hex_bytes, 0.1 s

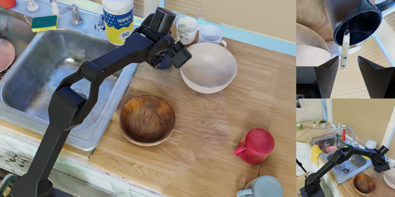R 87 767 682, 42 61 67, -64 -32 70, 38. Camera 898, 0 86 50, 100 0 0

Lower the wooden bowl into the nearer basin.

8007F58038127FC7FF942
